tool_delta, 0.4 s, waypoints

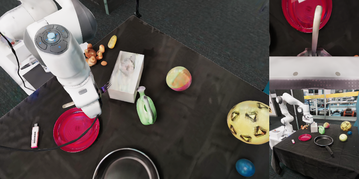R -167 538 255, 0 100 0, -48 0 88, 11. Camera 716, -1 89 46, 100 1 0

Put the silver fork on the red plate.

R586462572500500500489
